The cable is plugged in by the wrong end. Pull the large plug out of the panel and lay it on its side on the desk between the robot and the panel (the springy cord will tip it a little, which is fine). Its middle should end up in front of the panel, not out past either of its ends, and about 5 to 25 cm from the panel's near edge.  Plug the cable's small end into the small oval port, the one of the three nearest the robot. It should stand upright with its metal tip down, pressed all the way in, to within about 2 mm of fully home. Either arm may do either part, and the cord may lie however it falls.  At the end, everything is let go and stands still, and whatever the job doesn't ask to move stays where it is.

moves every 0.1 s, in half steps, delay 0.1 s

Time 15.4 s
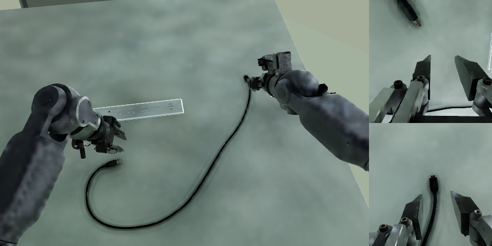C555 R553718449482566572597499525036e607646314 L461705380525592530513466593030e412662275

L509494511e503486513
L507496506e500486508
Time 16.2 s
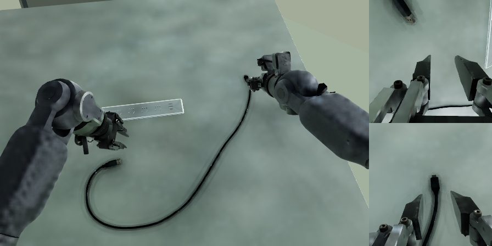C555 R553718449482566573597498526036e608645314 L463704381525592530513466593030e412660277

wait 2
R496514515500500500494
R492526527500500500494
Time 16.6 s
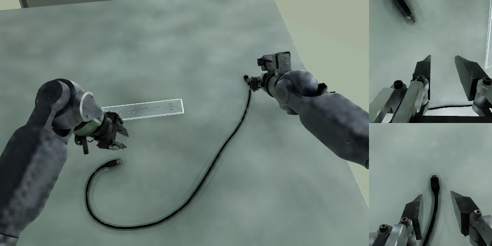C555 R553718450482566573597498526035e607645315 L462704382525592530513466593030e412660277

R497524520500502500495
R498522516
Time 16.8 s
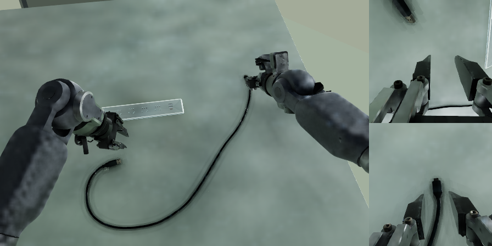C555 R552720453482566573597499526031e603646316 L462704382525592530513466593030e412660277

R500524516
R496526513
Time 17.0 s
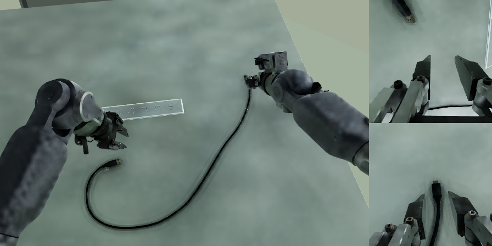C555 R552721454481566573597499526030e600646317 L462704382525592530513466593030e412660277

R499520510
R500518506
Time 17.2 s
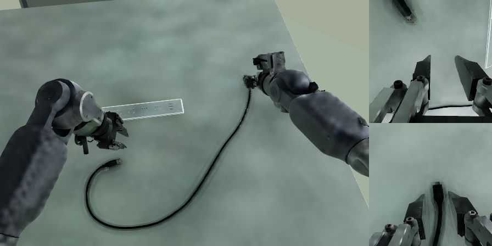C555 R551723456482566573597499525030e597647318 L462704382525592530513466593030e412660277

R500516508
R500516506e478494506
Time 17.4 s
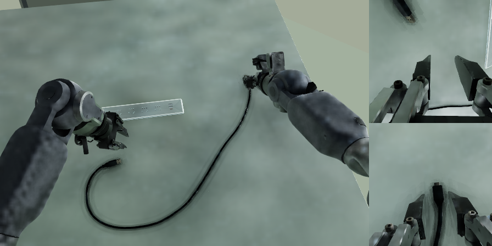C555 R551724457482566573597499525030e595647318 L462704382525592530513466593030e412660277

R500516506e477496508
R504512509
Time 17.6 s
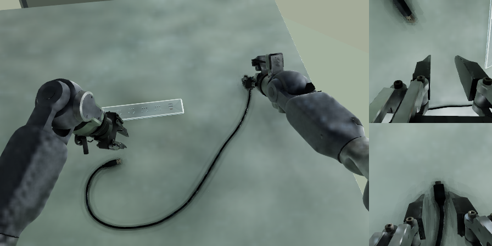C555 R551726457481566573597499525030e593647319 L462704382525592530513466593030e412660277

R500508508
R501506502499500498470
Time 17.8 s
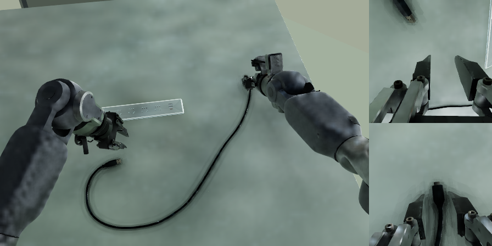C555 R551726458482566573597499525030e591647319 L462704382525592530513466593030e412660277

R502504501499500498470
R502500501501500498480
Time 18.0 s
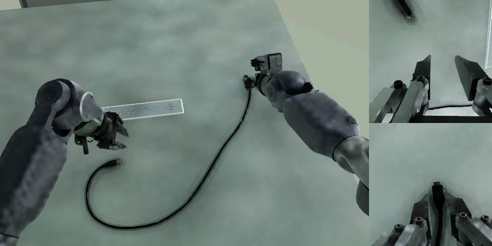C555 R551727458482567572597498525013e591647319 L462704382525592530513466593030e412660277

R500500500500500500488
R498500499500500500488
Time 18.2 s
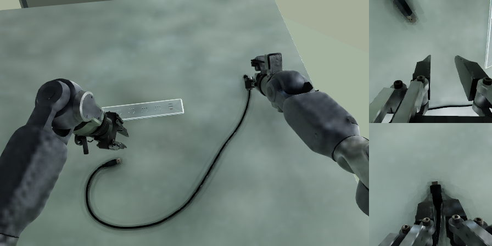C555 R551727458482566573597498525013e590647319 L462704382525592530513466593030e412660277

R500502500500500500488
hold
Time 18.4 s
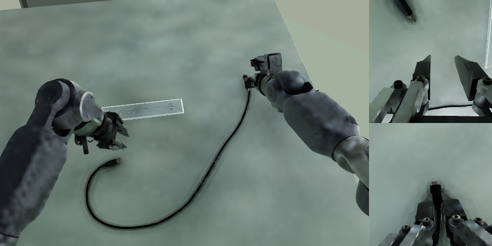C555 R551727458482566573597498525013e590647319 L462704382525592530513466593030e412660277

hold
hold
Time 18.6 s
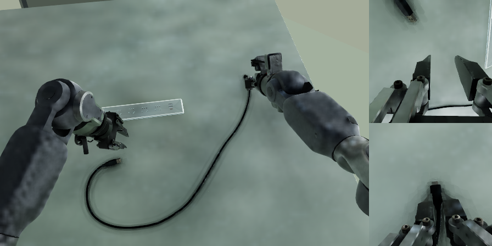C555 R551727458482566573597498525013e591646319 L462704382525592530513466593030e412660277

hold
R499482496501498496490
R500464494502496494490
R496454491504484485490
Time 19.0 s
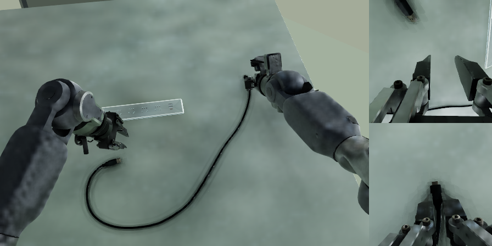C555 R551724457483567572596496527013e593645319 L462704382525592530513466593030e412660277

R497456489505476474490
R492466483504474472490
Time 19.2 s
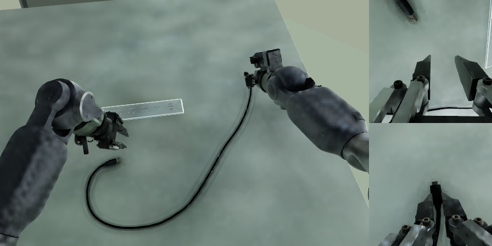C555 R551721456483567572594489532013e596643319 L462704382525592530513466593030e412660277

R484468483506474472490
R476478481506474471490
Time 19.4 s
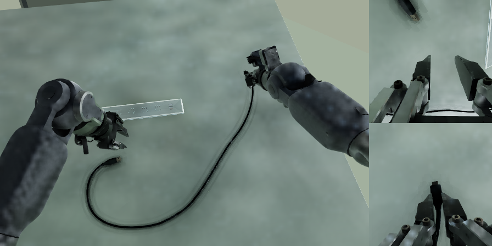C555 R550717454483567572588477542013e598639319 L462704382525592530513466593030e412660277

R470484479506472471490
R467488478504472472490
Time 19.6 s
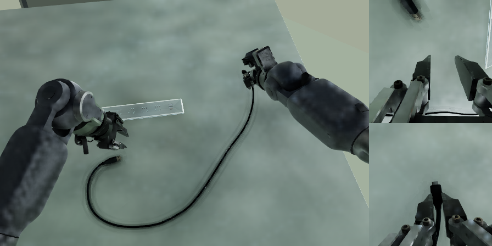C555 R547716452483567572580467550013e599636320 L462704382525592530513466593030e412660277

R470488481504472472490
R468486481506472471490
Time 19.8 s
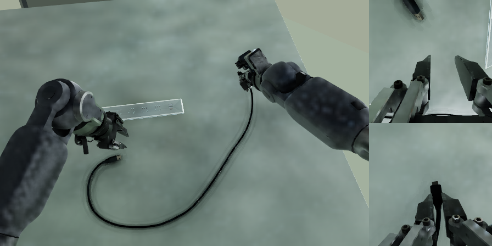C555 R545715451483568571571458557013e599633320 L462704382525592530513466593030e412660277

R464486480506472471490
R461488477504472472490e483454508
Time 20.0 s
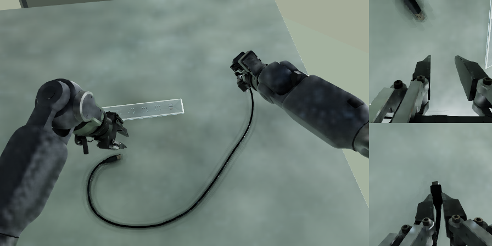C555 R543714449483568571563452561013e599631320 L462704382525592530513466593030e412660277

R464488480504474472490e481452509
R466486480506472471490
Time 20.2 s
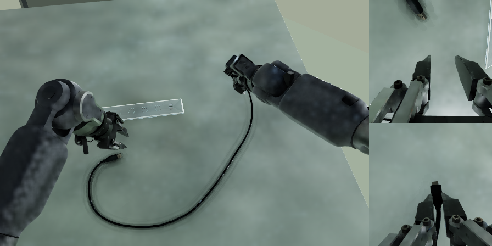C555 R538713447484569570549444567013e597626321 L463704382525592530513466593030e412660277

R464488480506472471490
R465490478504472470490
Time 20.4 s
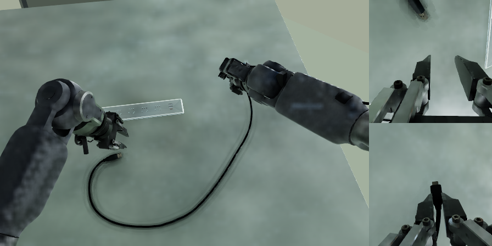C555 R535712445484569570536438569013e595622322 L462704382525592530513466593030e412660277

R462490479504472470490
R466490482504472470490
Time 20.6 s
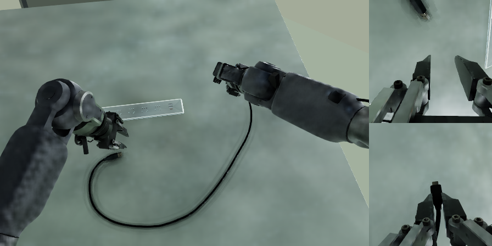C555 R532711443485570570522433571013e592619322 L462704382525592530513466593030e412660277

R466492480504472472490
R466492482506472472490
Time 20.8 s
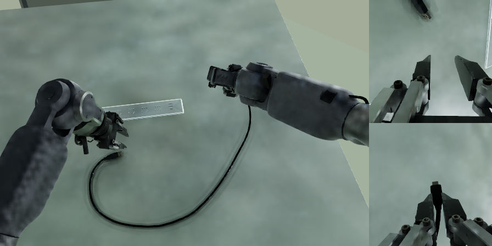C555 R529710441485571569508431572013e590616323 L462704382525592530513466593030e412660277

R466494482506472472490
R464496480504472470490
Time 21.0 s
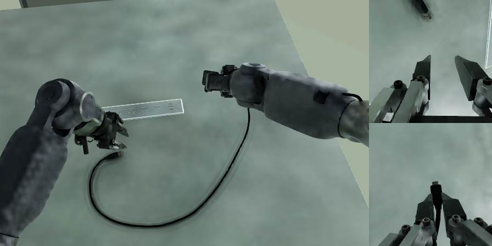C555 R526709440485570569497430571013e588614323 L462704382525592530513466593030e412660277

R466494482504472470490e461466499
R464494482504472472490
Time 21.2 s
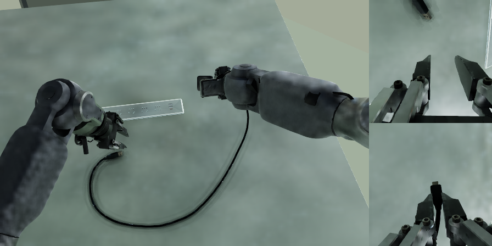C555 R522709438485571569479430568013e583610323 L462704382525592530513466593030e412660277

R467496483504472472490
R467498485504472472490
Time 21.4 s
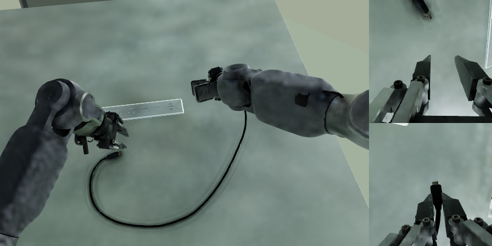C555 R519709437486572568469431565013e580608323 L462704382525592530513466593030e412660277

R467500485504472470490
R467500485506472471490e473494499
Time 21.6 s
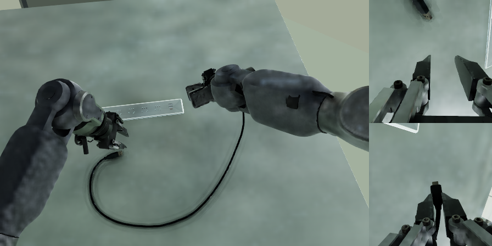C555 R516709436486572568455434561013e577606323 L463704382525592530513466593030e412660277

R468498487506472472490e479498500
R463504483503474476490
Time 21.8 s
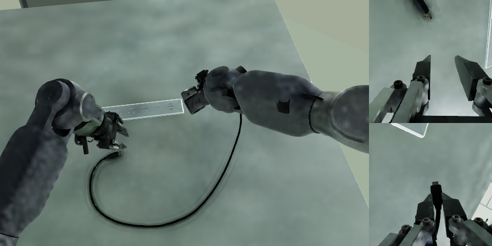C555 R513708435487572568442439554013e573605323 L463704382525592530513466593030e412660277

R463506483503472474490
R466500488504472472490
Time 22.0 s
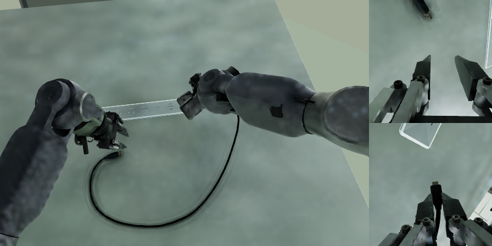C555 R507709432486573567429445545013e569604322 L463704382525592530513466593030e412660277

R471498492504474470490e479506500
R467498491506472471490e485512500
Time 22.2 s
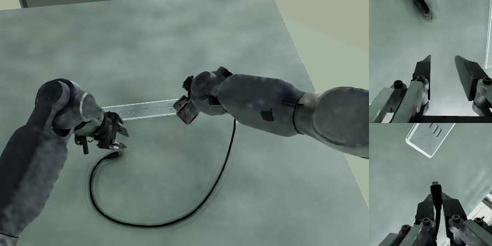C555 R505708432489573567418454535013e566604322 L463704382525592530513466593030e412660277

R463506485503474476490
R463508483501474473490
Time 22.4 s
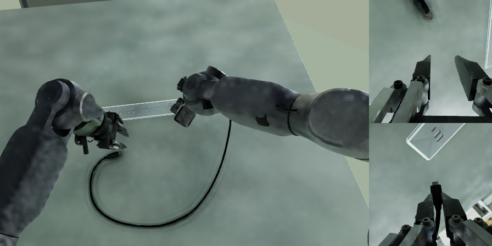C555 R501709430488573567412461527013e564605322 L463704382525592530513466593030e412660277

R466502486504472472490
R471500494506472472490e487514501
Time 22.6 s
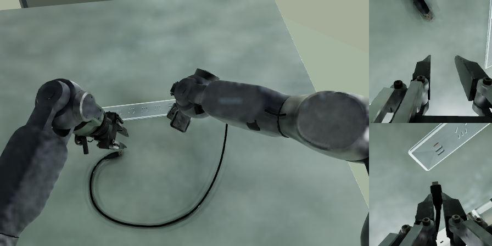C555 R498710429489574566407468520013e561605322 L463704382525592530513466593030e412660277

R474504495506472472490e495524503
R481512493499486489490
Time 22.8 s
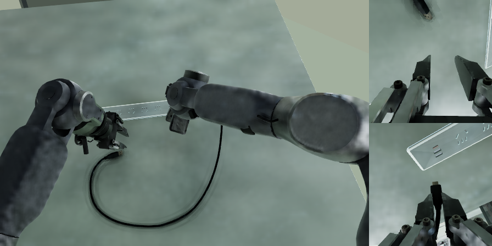C555 R495710428490574567402481506013e559606322 L463704382525592530513466593030e412660277

R489514495499488489490
R490514499502484484490
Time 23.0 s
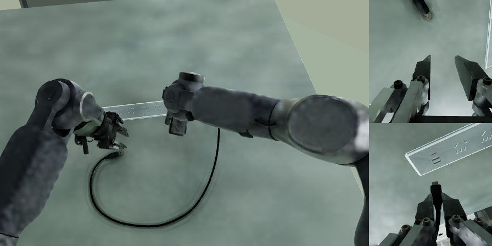C555 R494711428489574566402483503013e559607322 L463704382525592530513466593030e412660277

R490516499503482482490e501530504
R492520498500486485490e507534506
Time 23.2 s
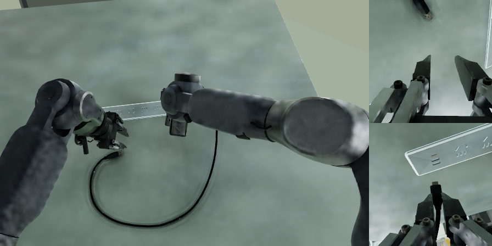C555 R492711428490574567401490496013e557609322 L463704382525592530513466593030e412660277

R494518498498490491490
R496516501501490490490
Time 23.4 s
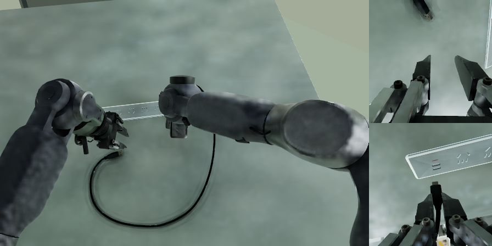C555 R491714428490575566401496491013e558612322 L463704382525592530513466593030e412660277

R494514500501488488490
R494514498500490492490e507524504
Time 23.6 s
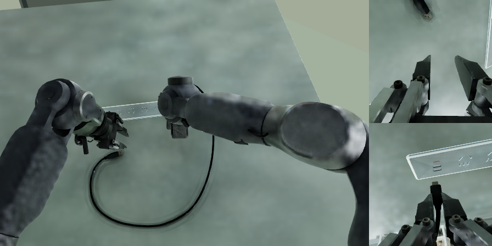C555 R491714428491574566401499487013e557613322 L463704382525592530513466593030e412660277

R496506499e510518503
R502504499
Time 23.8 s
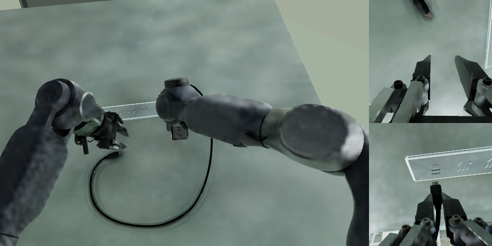C555 R490715428491574566401502484013e557615322 L463704382525592530513466593030e412660277

R504502501
R504502501
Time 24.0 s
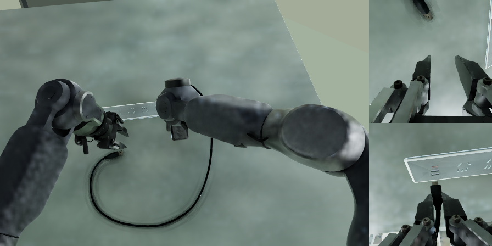C555 R490715428490575566401502484013e558616323 L463704382525592530513466593030e412660277

R504502501
hold
hold
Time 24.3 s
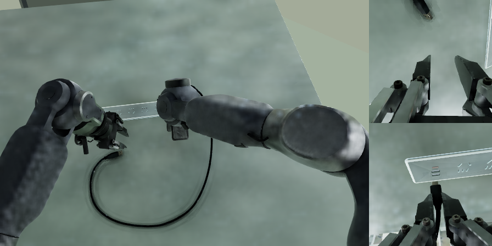C555 R490716428490575566401502484013e558616323 L463704382525592530513466593030e412660277

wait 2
R497506497
R492512492
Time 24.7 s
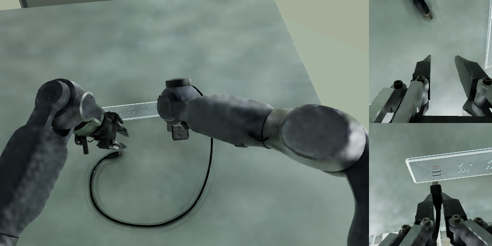C555 R490716428491575566401501484013e558616323 L463704382525592530513466593030e412660277

R492516492
R491516493e510530503
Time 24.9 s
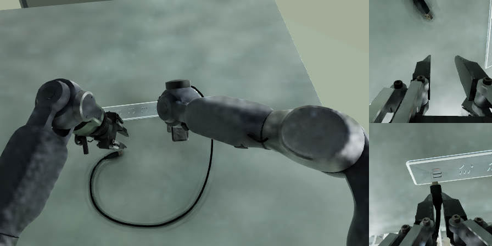C555 R490717427491575566401501484013e558617323 L463704382525592530513466593030e412660277

R497514497e515534504
R499516496
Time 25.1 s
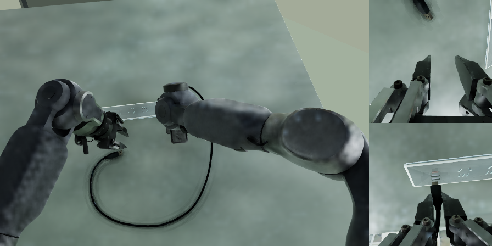C555 R490718427491574566401503484013e559619323 L463704382525592530513466593030e412660277

R499510498
R498506499
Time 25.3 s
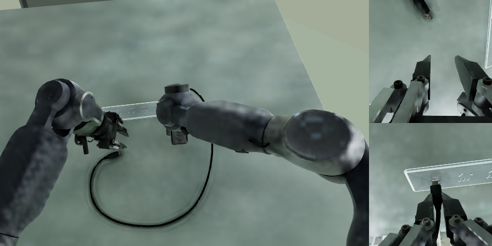C555 R490720427491575566401502484013e560621323 L463704382525592530513466593030e412660277

R498506499e510522501
R496508499e512526501
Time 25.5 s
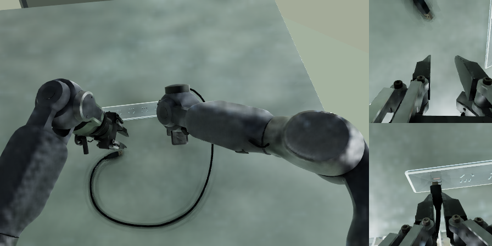C555 R490720427491574567401503484013e560623323 L463704382525592530513466593030e412660277

R497512495
R499508496
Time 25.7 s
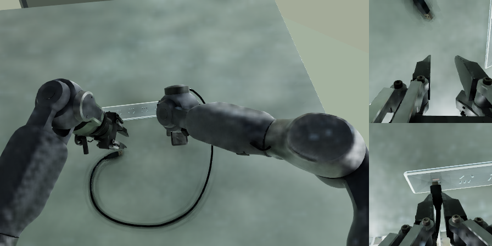C555 R489721427490574566401502484013e561625323 L463704382525592530513466593030e412660277

R501508496
R501508496e510520501
